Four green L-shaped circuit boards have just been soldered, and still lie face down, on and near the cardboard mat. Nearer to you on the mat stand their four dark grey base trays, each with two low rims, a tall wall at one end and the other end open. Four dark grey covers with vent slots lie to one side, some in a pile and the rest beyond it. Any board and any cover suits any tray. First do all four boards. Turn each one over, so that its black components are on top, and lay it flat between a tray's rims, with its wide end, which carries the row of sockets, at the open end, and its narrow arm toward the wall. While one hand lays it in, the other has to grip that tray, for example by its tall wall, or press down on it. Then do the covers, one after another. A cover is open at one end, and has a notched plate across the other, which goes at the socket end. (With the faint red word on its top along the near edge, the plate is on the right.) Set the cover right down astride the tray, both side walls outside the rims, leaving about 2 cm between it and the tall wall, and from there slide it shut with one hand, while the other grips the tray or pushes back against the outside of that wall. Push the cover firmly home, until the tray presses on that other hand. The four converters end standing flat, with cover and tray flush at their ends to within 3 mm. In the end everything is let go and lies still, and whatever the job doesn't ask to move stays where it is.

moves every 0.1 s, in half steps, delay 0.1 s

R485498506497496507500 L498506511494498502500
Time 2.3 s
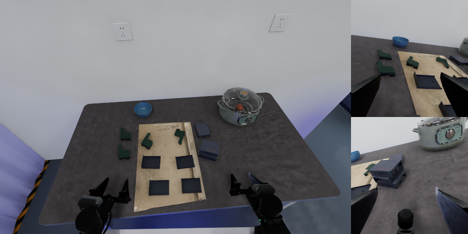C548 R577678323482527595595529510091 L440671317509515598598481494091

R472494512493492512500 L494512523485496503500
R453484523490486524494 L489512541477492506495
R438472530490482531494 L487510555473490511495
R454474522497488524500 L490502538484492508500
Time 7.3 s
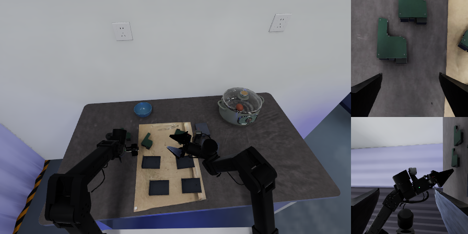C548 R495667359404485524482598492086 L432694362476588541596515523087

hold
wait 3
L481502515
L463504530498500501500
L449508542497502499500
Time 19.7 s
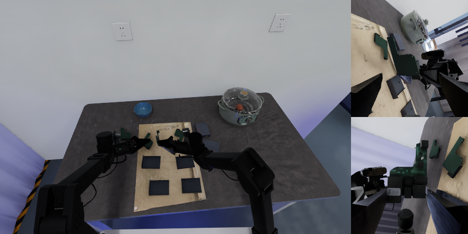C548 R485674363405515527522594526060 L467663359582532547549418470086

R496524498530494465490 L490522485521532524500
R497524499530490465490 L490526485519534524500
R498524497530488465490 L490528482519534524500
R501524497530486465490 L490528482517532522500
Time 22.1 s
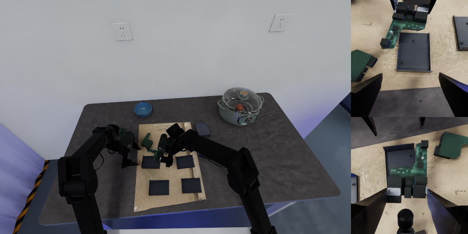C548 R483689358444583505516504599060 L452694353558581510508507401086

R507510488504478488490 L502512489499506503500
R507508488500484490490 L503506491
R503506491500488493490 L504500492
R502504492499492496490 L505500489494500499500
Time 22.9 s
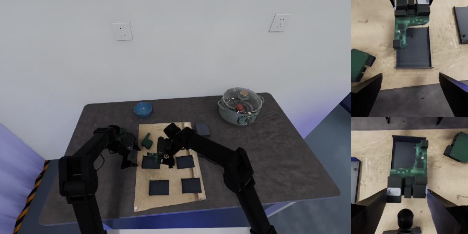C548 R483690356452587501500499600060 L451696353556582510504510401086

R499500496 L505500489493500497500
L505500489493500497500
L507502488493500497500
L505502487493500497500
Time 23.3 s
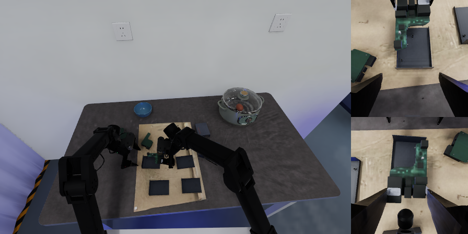C548 R483690356452588500500500600060 L451695353556582510503510401086

L504502488493500497500
L505502489493500497500
L505500489493500497500
L505500489493498497500
L505502489493498497500
L505502489493500497500
L505502489493500497500
L505500489493500497500
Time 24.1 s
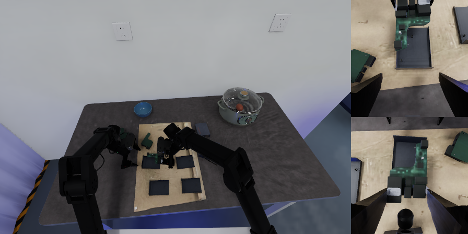C548 R483690356452587500500500600060 L451695353556582510503510401086

L504502488493498497500
L504502488493498497500
L505502489493500497500
L506500491493500497500
L505500489493498497500
L504502488493498497500
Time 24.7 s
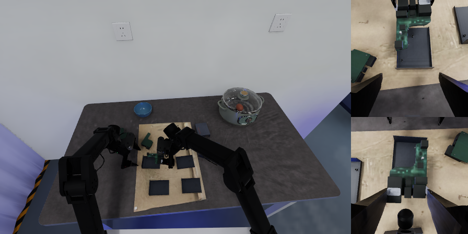C548 R483690356452587500500500600060 L451695353556582510503510401086

L504502488493500497500
L505498489493500497500
L505498489493498497500
L505500489493498497500
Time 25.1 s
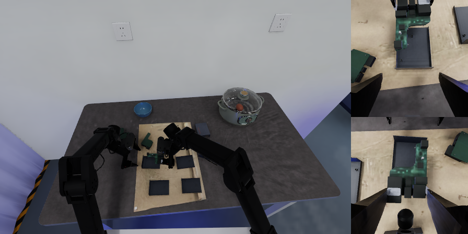C548 R483690356452587500500500600060 L451695353556582510503510401086

L505502489493500497500
L505500489493500497500
L505500489493498497500
L504500488493498497500
L505502489493500497500
L505500489493500497500
L505500489493498497500
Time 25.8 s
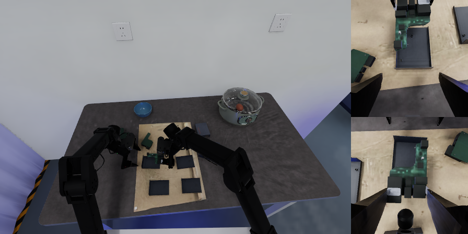C548 R483690356452587500500500600060 L451696353556582510503510401086

L505500489493498497500
L505500489493500497500
L505500489493500497500
L505500489493498497500
L504502488493498497500
L504502488493500497500
L505500489493500497500
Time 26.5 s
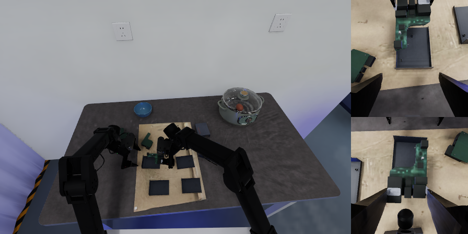C548 R483690356452587500500500600060 L451696353556582510503510401086

L505500489493498497500
L505500489493498497500
L505500489493500497500
L505500489493500497500
L505500489493498497500
L504502488493498497500
L504502488493500497500
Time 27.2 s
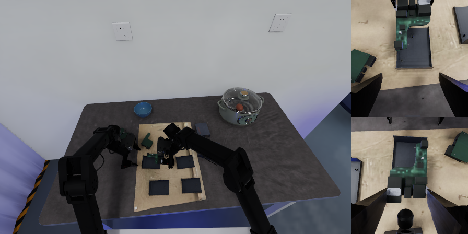C548 R483690356452587500500500600060 L451696353556582510503510401086

L505500489493500497500
L505498489493498497500
L505500489493498497500
L505500489493498497500
R498504501 L509508489492500496500
R497506499 L515516487491500497500
R493510500499502498490 L523528484491498497500
R491514501 L528536484488496496500
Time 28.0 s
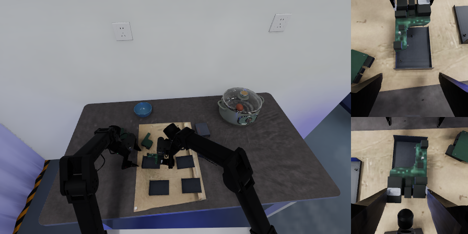C548 R483691356452588500500501600060 L452697353556582509503509400086

R494512502 L519524489491496497500
R495510503502502496490 L513516491491498497500
R493510505 L512514489492498498500
R492514503501502494490 L511510488492498498478
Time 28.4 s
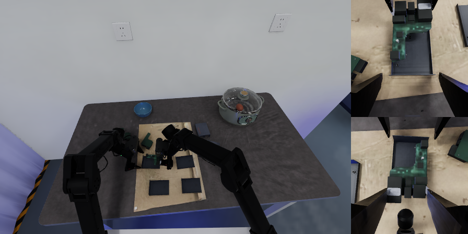C548 R481693355453588499501501600060 L455702352556583508503507400086

R493516505 L507506488493498497478
R495516506501502494490 L505504489493498497488
R495516503 L505502489493498497495
R495516503 L505502489493498497495
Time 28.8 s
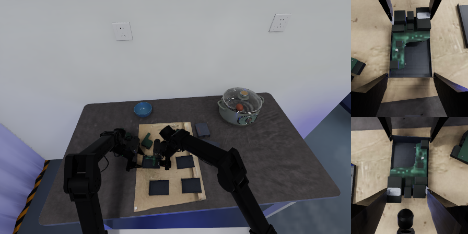C548 R479696356454589499501502600060 L456702352556582508503507400069

R495516503 L504502488492498498495
R496516505 L504502488492498498505
R495514506 L505500489493498497500
R496512505 L505502489493498497500
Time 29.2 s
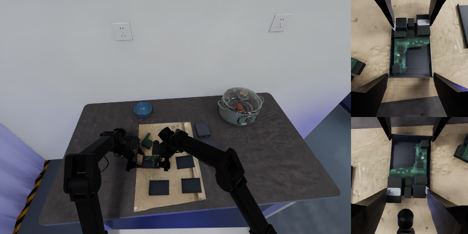C548 R478698356455589499501502600060 L456702352556582508503507400069

R499510503 L505502489493498497500
R501504504 L505502489493498497500
R501504504 L505500489493498497500
R502504503 L505502489492498498500
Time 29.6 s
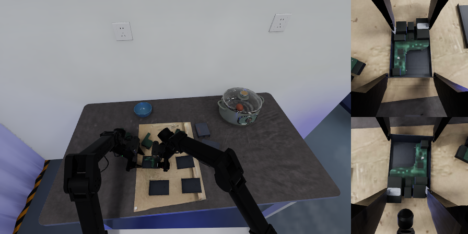C548 R477699356454589499501502600060 L456702352556582508504507400069

R502504503 L503502491493498497500
R502504503 L503500491493498497500
R502504503 L503500491493500497500
R502502503 L503502491493500497500
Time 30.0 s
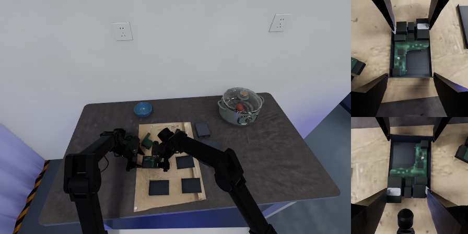C548 R477699356455589499501502600060 L456702352556582508504507400069

R502502503 L503502491493498497500
R502504503 L505500489493498497500
R502502503 L503502491493498497500
R502502503 L503502491493498497500
R504504502 L503500491493498497500
R502502503 L505502489493498497500
R502502503 L503502491493498497500
R504502502 L503502491493498497500
R504502502 L505502489493500497500
R502504503 L505502489493498497500
R504504502 L502500489493498497500
R504502502 L503502491493498497500
R502502503 L503502491493498497500
R502502503 L503502491493498497500
R504502502 L503500491493498497500
R504502502 L503500491493498497500
R504502502 L503500491493500497500
R504504502 L503500491493500497500
R504504502 L503502491493500497500
R504504502 L503502491
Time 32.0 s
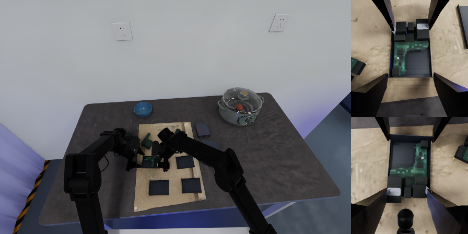C548 R477699356455589500502501600060 L456702352556583507504506400069

R504504502 L505500489
R504504502501502497514 L503500491
R502502503501500497513 L503502491
R504502502501500497511 L505502489
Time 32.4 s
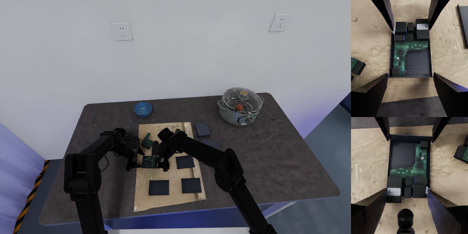C548 R477699356455589501502500600070 L456702352556582507504506400069

R502502496 L503500491
L503500491
L503502491
L503502491
R503484498 L503502491496498498519
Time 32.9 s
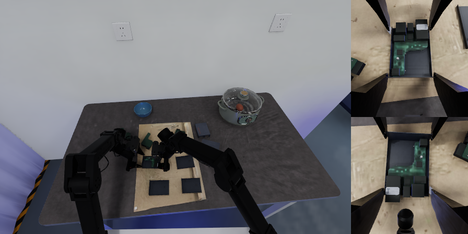C548 R478700356456590500502501600072 L456702352556582507504506400069

R506470498 L503502491496498498519
R511448498498502504500 L497484495496500498512
R513434498496506508500 L492466498
R511444495485512517509 L486452500499496498500
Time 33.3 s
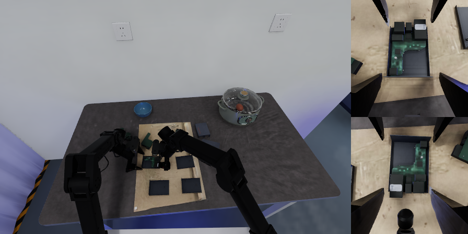C548 R479695356456590500503501600072 L455701351556583506505504400087

R509460492477518523509 L483444500499492498500
R508472490473522528510 L490458510498480501500
R503470491473522531506 L500476517498470504500
R499466491475522534500 L508492526496462505500
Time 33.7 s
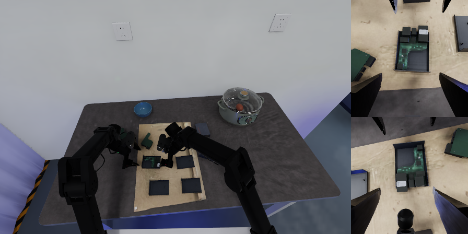C548 R484688355442581494515517597085 L453693353554583512515505401087

R499464491475524534500 L508498533497458507500
R500464493474524532500 L508500536499456506500
R499464496474524532500 L506498537500454507500
R499464496475524534500 L506496537500454507500
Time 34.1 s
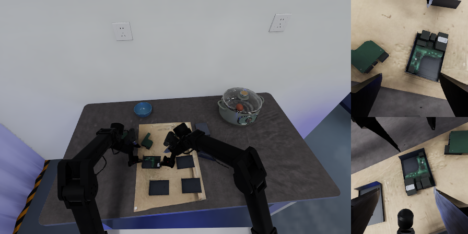C548 R486685353429570492524534591085 L455693358547585523537504407087

R502464496475524534500 L506496537500454507500
R502460496475522534500 L506498537500454507500
R503460498477522533500 L504498538500454507500
R503462498477524533500 L504496538502454506500
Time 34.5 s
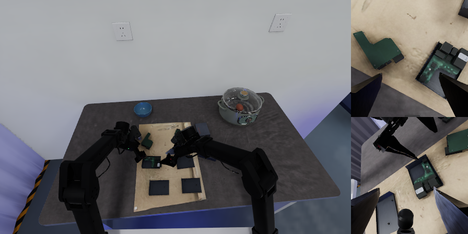C548 R489681351415552495529556578085 L457694365532588534563507423087

R503460498477524533500 L504496538502454506500
R502460499477524533500 L503496539502454506500
R504458499477524533500 L503498539502454506500
R506458498477524533500 L503500537500454507500
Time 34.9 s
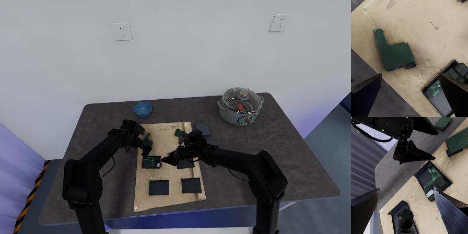C548 R491678349406535502529573562085 L459694372518589542581511443087

R507458500477524533500 L502498535500456507500
R506458501477524533500 L501498526502466506500
R508460502477526533500 L500500517501476504500
R508458502478526532500 L497500509501486502500
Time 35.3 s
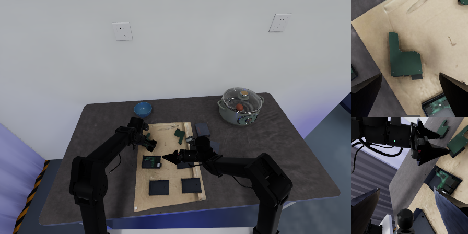C548 R493675348403518513522587544085 L460693377505590544591514461087

R507458500478526532500 L498500504501494502500
R509458499478524532500 L498500504
R510464500481522530500 L498500504
R507468503487518523500 L499500503
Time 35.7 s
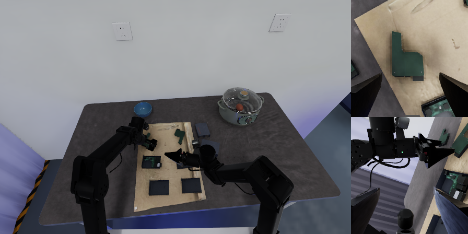C548 R495671346403504525512595528085 L460694377504590544592514463087

R507472503487516521500 L501498504
R507476500486514519500 L501498504
R509474499487516521500 L498498504
R506478501493510515500 L498500504
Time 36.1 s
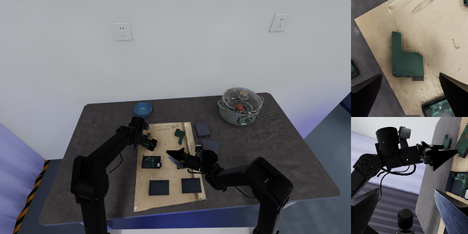C548 R496669345406497534503598518085 L460694377504590544592514463087

R506480501495508511500 L499500503
R506484501495508511500
R504486499498508508500 L501500504
R503490501501504504500 L499498506
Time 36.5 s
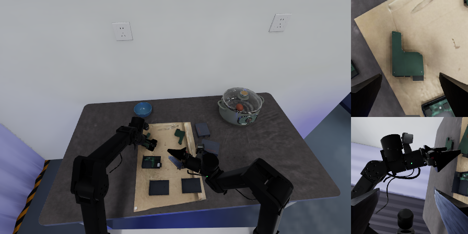C548 R496668344408493538499599515085 L460694377504590544592514463087

R501492502 L499498506
R501492502 L501498504
R501492502 L499500503
R501492502
R501492502 L499500503
R501494502 L499500503
R501494502 L501498504
R501494502 L499498506
R501494502 L498498504
R501494502 L501498504
R501496502 L501498504
R501496502 L499498506
R501496502 L498498504
R501496502
R501496502
R501496502
hold
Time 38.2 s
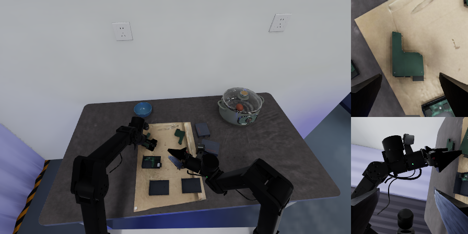C548 R496667344408492539498599515085 L460694378504590544592514463087

hold
hold
hold
L503508508
L503518512
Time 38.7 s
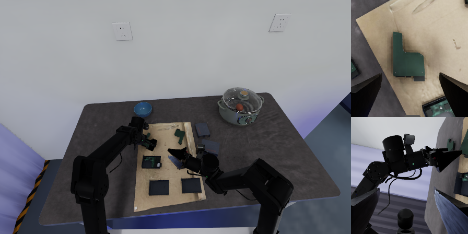C548 R496667344408492539498599515085 L459694378503589545592515464087

L502528518
L504528519502498499500
L504524519
L502514513
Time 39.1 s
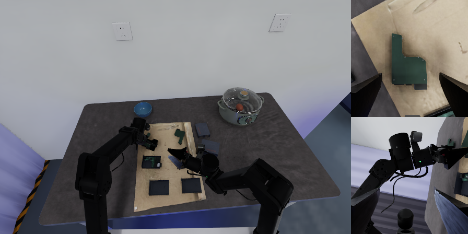C548 R496667344408492539498599515085 L460699381503589545592515464087

L502512511
L501512509
L501516509
L501514509502500499500
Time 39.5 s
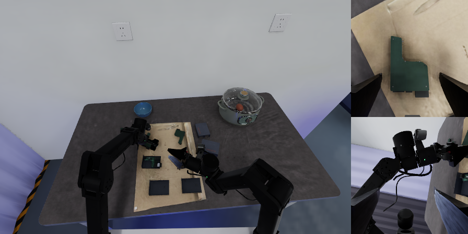C548 R496667344408492539498599515085 L461702383503589545592515464087

L500510507
L500510507
L499514506
L499510503500500500460
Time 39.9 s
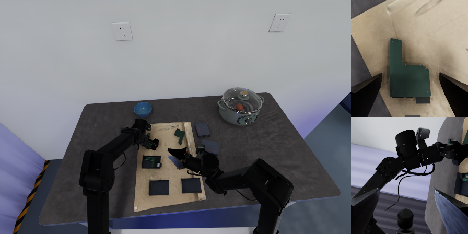C548 R496667344408492539498599515085 L461703384503589546592515465087

L499502503502500499460
L499500503500500500460
L499502498500500500460
L499502498500500500460
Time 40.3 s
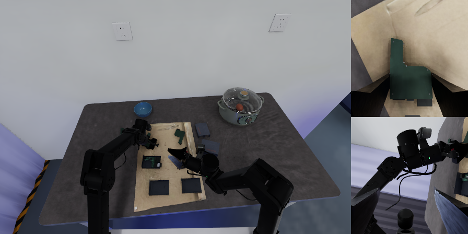C548 R496667344408492539498599515085 L461704385503588547592515465061

L499502498500500500460
hold
hold
hold
hold
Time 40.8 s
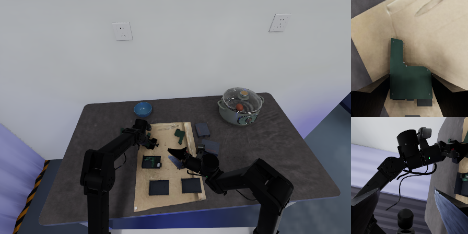C548 R496667344408492539498599515085 L461704385504588547592515465061

L499480496
L498460494
L502440489499500491490
L508432487501498480490
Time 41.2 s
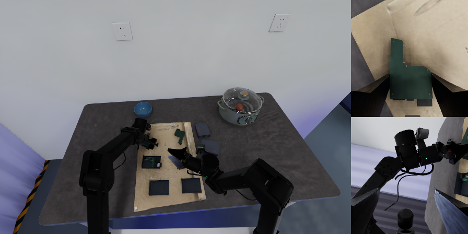C548 R496667344408492539498599515085 L461700384504589546592514465061

L517446479499496467490
L522460475498494458490
L525466473498494455490
L526462478500494454490
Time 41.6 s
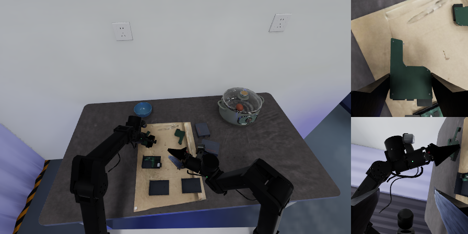C548 R496667344408492539498599515085 L463692379520587545595495468061

L528458481502494453490
L527460479502494453490
L527458479502494453490
L527456479502494453490
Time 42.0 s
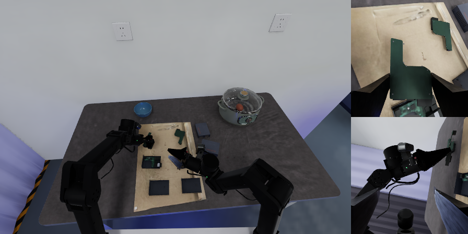C548 R496667344408492539498599515085 L466686374541580545591468473061

L527454479503494454490
L525456480503494454490
L525454480503494454490
L524454481502494453490
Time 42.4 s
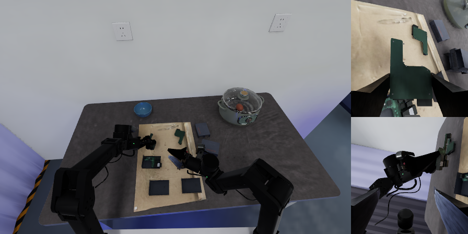C548 R496667344408492539498599515085 L470680369559566546580444479061

L524452481504494453490
L523452480504494453490
L523450480504494453490
L521448481503494454490
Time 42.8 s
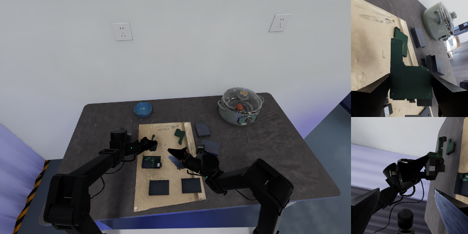C548 R496667344408492539498599515085 L473675364573548549562423484061

L521448481503494454490
L521448478506494455490
L521448478506494455490
L518450480505496461490
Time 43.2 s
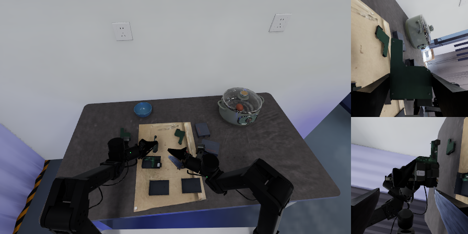C548 R496667344408492539498599515085 L476669359580527553539409489061

L513458487506496469490
L509468489505496475490
L507472493504496481490
L507474493505496482490
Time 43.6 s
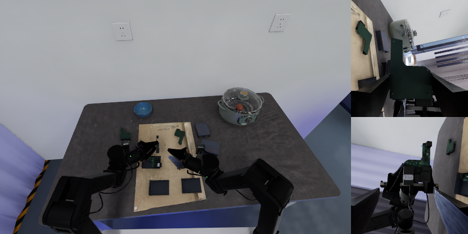C548 R496667344408492539498599515085 L478664356582512555521403489061

L507476493503496483490
L505480494503498486490
L504480495505498487490
L504482492504496485490
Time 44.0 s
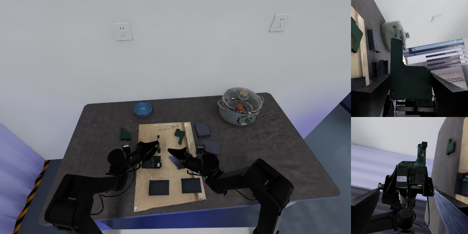C548 R496667344408492539498599515085 L480662355582504557512401490061

L502484496503498491490
L500486500505498497490
L498492501
L498492501
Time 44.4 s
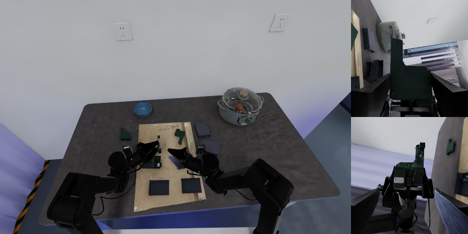C548 R496667344408492539498599515085 L480660354582500558507401490061

L500492500
L500492500
L500492500
L500492500
L500492500
L500492500
L500496500
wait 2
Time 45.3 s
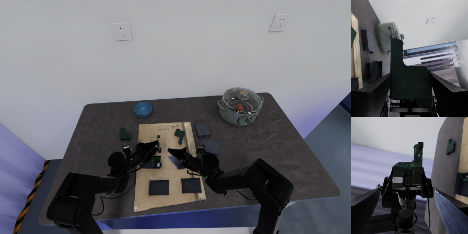C548 R496667344408492539498599515085 L480660354582499558507401488061

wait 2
R491498504
R483496507
R470498513
R459500518
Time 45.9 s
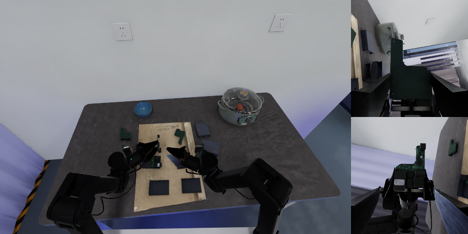C548 R494665345408491539497599516085 L480660354581499558507401488061

R459502518499502496500
R464502515
R476504511
R484506508
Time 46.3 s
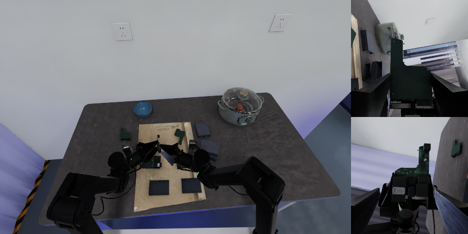C548 R487664348408491539498599517085 L480660354581499558507401488061

R493508505499502498460
R496506501499500498460
R497506499499500498460
R499502498500500500460
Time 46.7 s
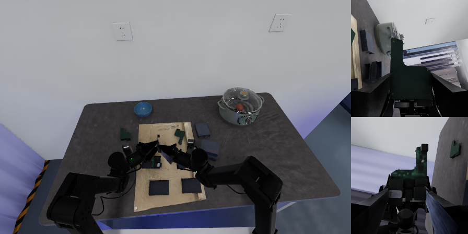C548 R486665349409492540499599516056 L480659354582498558507401487061

R499502498500500500460
R497502499500500500460
L500502500497500499526
L500502500497500499526
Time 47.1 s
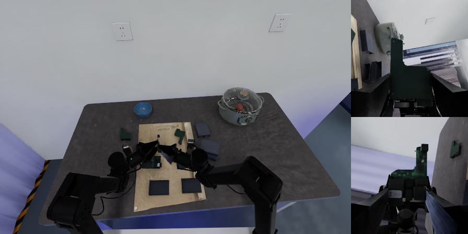C548 R486665349409492540499599516056 L480659354582499558507401487062

L500502500499500498522
L500500500500500500505
hold
hold
